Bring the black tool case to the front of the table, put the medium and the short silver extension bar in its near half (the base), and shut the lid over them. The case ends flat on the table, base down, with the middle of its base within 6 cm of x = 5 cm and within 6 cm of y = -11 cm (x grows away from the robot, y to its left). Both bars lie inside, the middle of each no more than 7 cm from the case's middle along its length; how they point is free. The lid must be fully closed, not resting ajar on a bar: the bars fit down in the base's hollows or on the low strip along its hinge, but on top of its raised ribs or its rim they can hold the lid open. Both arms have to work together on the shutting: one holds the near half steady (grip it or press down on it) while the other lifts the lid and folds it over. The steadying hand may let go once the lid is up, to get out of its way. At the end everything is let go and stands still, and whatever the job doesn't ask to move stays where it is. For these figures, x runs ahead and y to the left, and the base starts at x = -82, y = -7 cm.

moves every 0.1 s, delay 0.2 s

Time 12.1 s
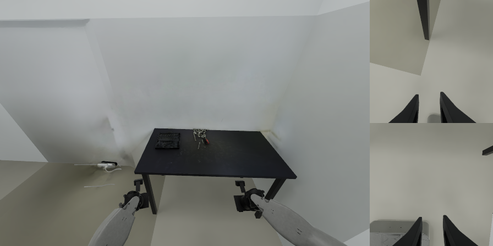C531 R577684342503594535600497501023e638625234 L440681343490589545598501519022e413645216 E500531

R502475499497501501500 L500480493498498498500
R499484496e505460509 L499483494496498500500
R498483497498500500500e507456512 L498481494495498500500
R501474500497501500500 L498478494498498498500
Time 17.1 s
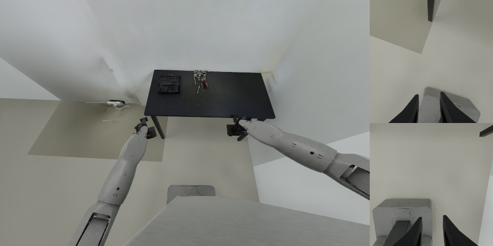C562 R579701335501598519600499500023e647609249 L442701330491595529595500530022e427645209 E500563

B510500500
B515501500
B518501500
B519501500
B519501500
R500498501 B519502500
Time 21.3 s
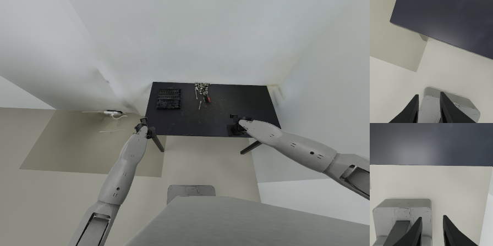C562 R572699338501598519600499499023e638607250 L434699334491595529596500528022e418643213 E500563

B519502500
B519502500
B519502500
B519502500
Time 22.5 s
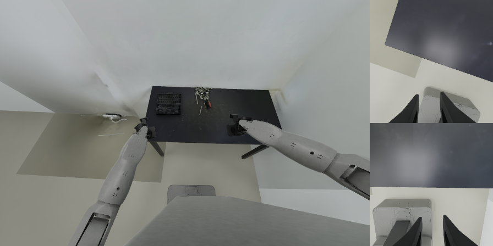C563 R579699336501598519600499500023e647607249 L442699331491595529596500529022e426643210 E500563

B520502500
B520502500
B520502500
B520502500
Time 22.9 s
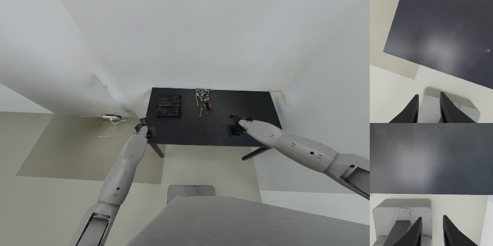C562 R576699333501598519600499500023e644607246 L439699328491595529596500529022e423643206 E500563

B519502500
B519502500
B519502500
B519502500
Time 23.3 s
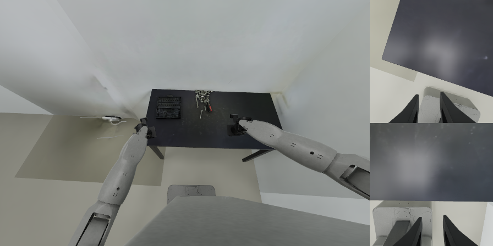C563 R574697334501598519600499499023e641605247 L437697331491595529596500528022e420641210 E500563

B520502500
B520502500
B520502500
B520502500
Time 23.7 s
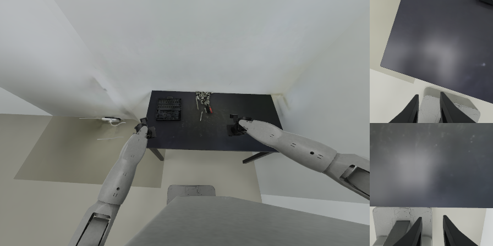C563 R577701333501598519600499499023e644609246 L439701329491595529596500529022e424645207 E500563

B519502500
B519502500
B519502500
B519502500
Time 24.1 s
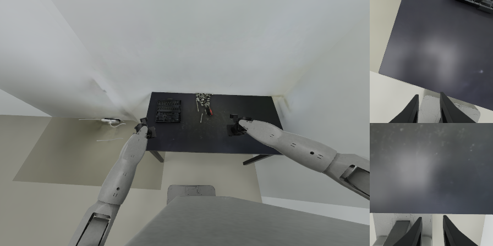C562 R577697338501598519600499500023e645605251 L440697333491595529596500529022e424641212 E500563

B520502500
B520502500
B520502500
B520502500
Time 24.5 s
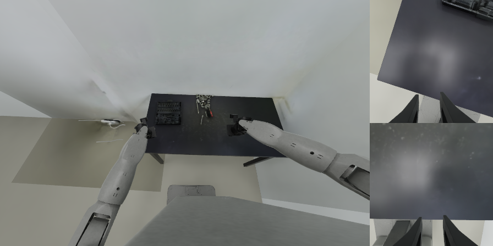C562 R575699335501598519600499498023e641607247 L438699333492595529596500528022e420643212 E500563

B519502500
B519502500
B519503500
B519503500
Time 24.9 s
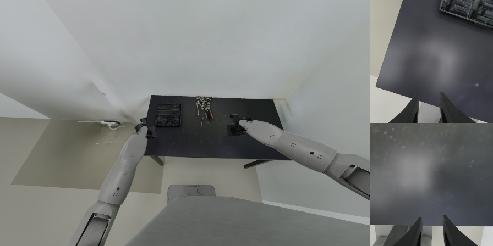C563 R577701332501598519600499500023e644609246 L439700328491595529596500529022e424645206 E500563

B520503500
B520502500
B520502500
B520502500
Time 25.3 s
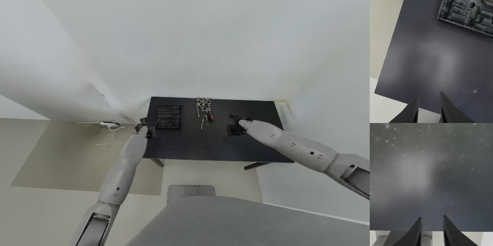C563 R578697335501598519600499500023e646605248 L440697330491595529596500530022e425642208 E500563

B519502500
B519502500
B519502501
B519502500
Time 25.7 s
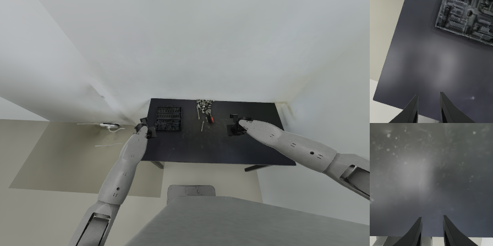C562 R575700335501598519600499499023e642608248 L438700332491595529596500529022e421644211 E500563

B520502500
B520502500
B520502500
B520502500
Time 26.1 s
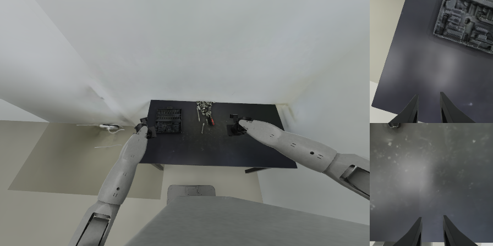C562 R575700335501598519600499499023e642608249 L437700331491595529596500529022e421644210 E500563

B519502500
B519502500
B519502500
B519502500
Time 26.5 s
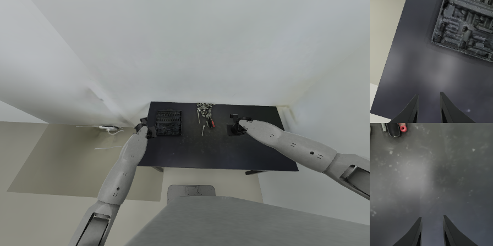C563 R580701336501598519600499499023e647609249 L442701332491595529596500529022e426646210 E500563

B520502500
B520502500
B520502500
B520502500
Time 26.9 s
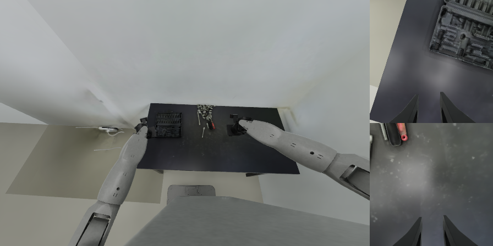C562 R578697338500598519600499501023e647605252 L441697331491595529595500530022e427642210 E500563

B519502500
B519502500
B519502500
B514502500
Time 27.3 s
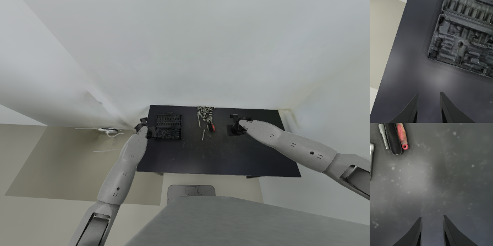C562 R575700334501598519600499498023e641608247 L438700332491595529596500528022e421645210 E500563

B510502500
B505502500
hold
hold
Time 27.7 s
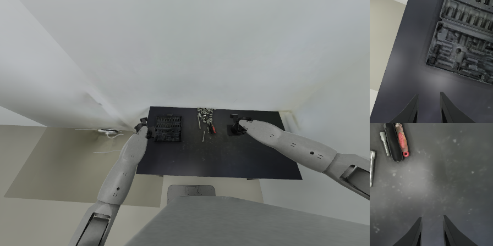C562 R576698336501598519600499500023e643606249 L438698331491595529596500529022e423642210 E500563

hold
R488507501501501500500 L499513503504504500500
R475515502503503500500 L497527506507509501500
R469517500502503501500 L489530502506509504500e455479506
R464520495501503501500 L482528504506508505500e457478509
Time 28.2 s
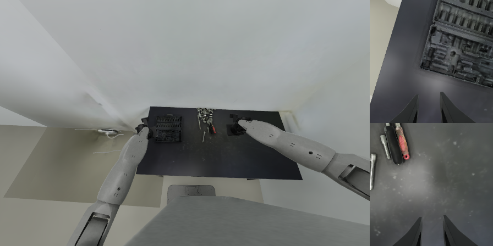C562 R574700338502597522600499496023e640608250 L442703333496593535597496522022e418640210 E500563

R467520499502504500500 L484527510508510503500
R473517501502503500500e480511511 L485523511508509503500
R469517499502503500500e479510512 L489526507507508503500
R469516503503504500500 L494531506508509502500
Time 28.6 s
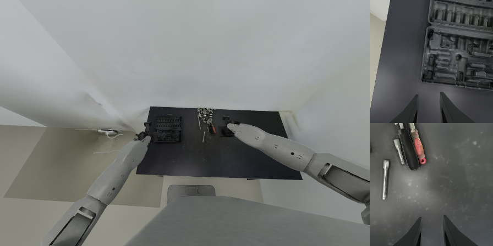C562 R560708336502597524600500492023e632615252 L437715335497589545600499510022e406635213 E500563

R473512508503504500500 L494529505507509502500
R468514504503503500500 L493514503503504502500
R468517502503503500500 L494500504
R471518498502503500500 L498494506
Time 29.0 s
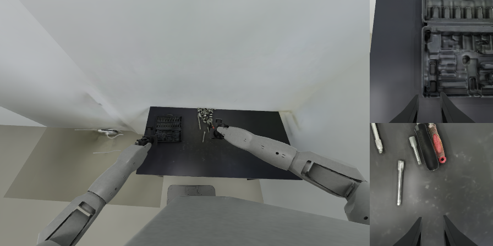C562 R550714339504596528599500487023e623621256 L436727335501586552600500498022e404633215 E500563

R473518496501503500500 L499495504
R478516500502503500500e479506508 L500497501
R482514502502503500500e482503509 L500498501
R486509503
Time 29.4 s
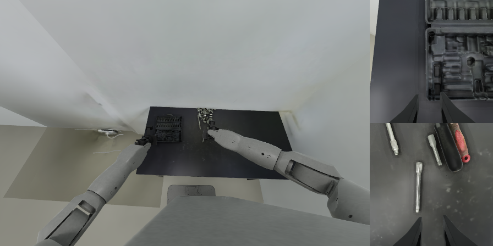C562 R541722338506595531598500482023e614625257 L436726336501585552600500499022e403633216 E500563

R491505508502502500500
R494505507
R495506504
R496505503501501500500
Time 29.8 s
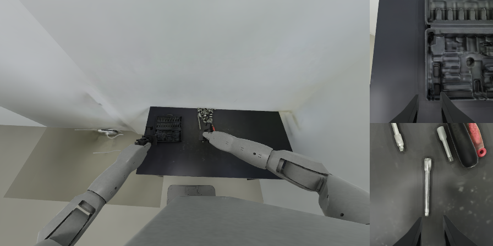C562 R537726339507595532598499480023e609627259 L436726337501585552600500499022e403633216 E500563

R496505503
R496506502501501500500e495497507
R496506501e495496508
R497501503
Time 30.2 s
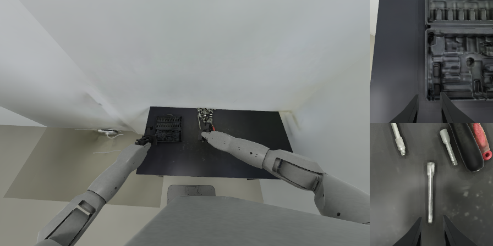C562 R536729340508594533598499478023e606628260 L436726337501585552600500499022e403633216 E500563

R498497506
R499496505
R499498502
R500498502
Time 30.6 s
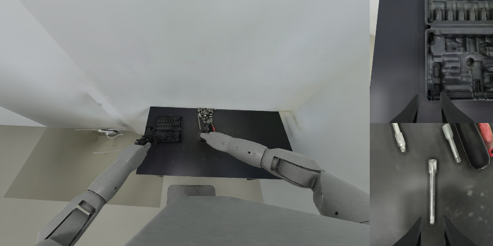C562 R535730340508594533598499478023e605627261 L436726337501585552600500499022e403633216 E500563

R499498502
R499498501
R499498501
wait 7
R501501501 L499501501
R501503503 L499504503
R502505503 L500506504
R502505503 L500506503
R501505503 L504507502
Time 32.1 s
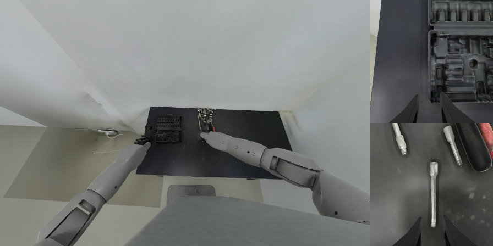C562 R535731341508594533598500478023e604628262 L434727338500585553600501499022e404633217 E500563

R501505503 L503508502
R501504503e498495507 L502507503
R502504503e498495508 L501506503
R502503505 L502506503
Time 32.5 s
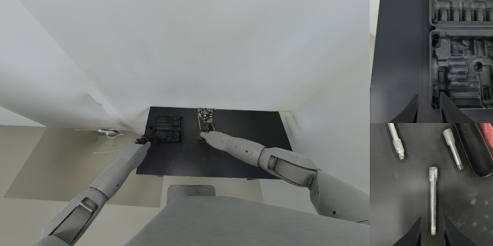C562 R535734342508594533598500478023e603628263 L434730339500585552600501499022e405634219 E500563

R502503507 L502507503
R501505504 L502507502
R501505502 L502507503
R501505502 L502507503
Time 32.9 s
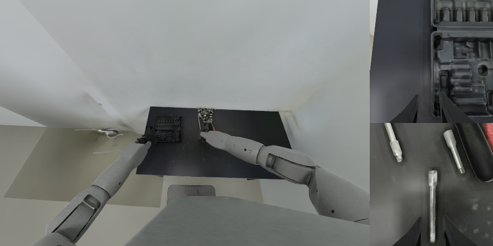C562 R536735344508594533598500478023e602627264 L434732340500585553600501499022e406634220 E500563

R502505503 L502507503
R502506502 L503506501
R501506501e496497505 L503505500
R501506500e497497505 L503505499
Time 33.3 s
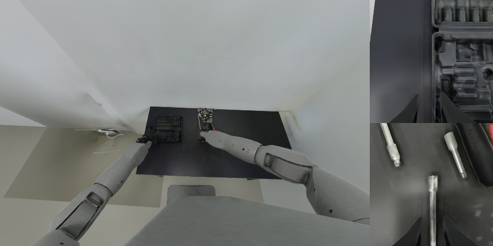C562 R536738346508594533597500477023e599627265 L434735342500585553600500499022e408635222 E500563

R500505501 L502504499
R500505502 L502504499
R500506500 L503503499
R500505499 L503502498
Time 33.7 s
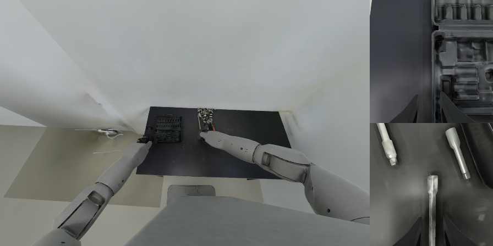C562 R537740345508594533598499478023e598627266 L434736342500585553600500499022e409635223 E500563

R501505498 L503500498
R501505498 L503500499
R501504498 L502500499
R501504498 L502500498
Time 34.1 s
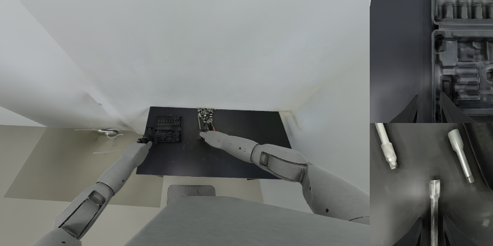C562 R536742347508594533597500478023e596628266 L434737342500585553600500499022e409635223 E500563

R500500500 L500500500
hold
hold
R500501498
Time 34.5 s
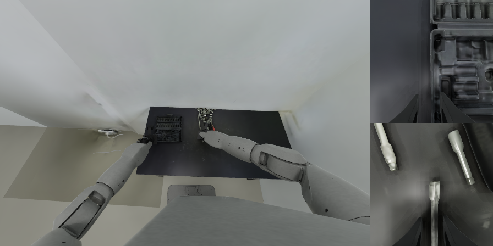C562 R536742347508594533597499478023e596628267 L434737342500585552600500499022e409635223 E500563

R501502498500500500478 L500502500
R501501499500500500478 L500506500
R503501498500500499491 L501507500
R503500499500500499494 L501506500
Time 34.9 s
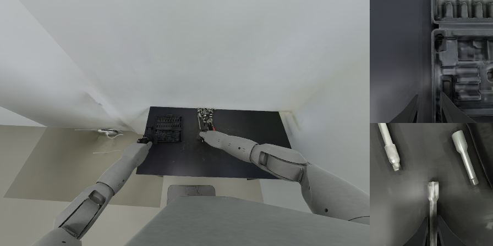C562 R535742347507594534598501478007e596628267 L433738342500585553600501499022e409636223 E500563

R503500499500500499494 L501504501
R502500499500500499494 L501504499
L501504497499500500478
L501503496499500500478
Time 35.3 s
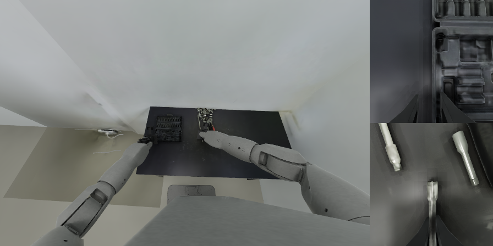C562 R535742347507594534598501478007e596628267 L434739343500584554600500499022e411636224 E500563

L499502496499499501491
L498502497
L497502497
L497502497
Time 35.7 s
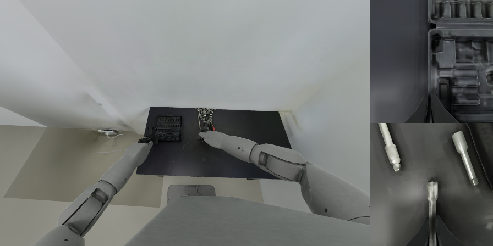C562 R536742347507594534598500478007e596628267 L435739344501584554600500499004e411636225 E500563

R500489499 L498502497
R501480499 L498502497
R500477502 L497501497
R499479504 L498501497
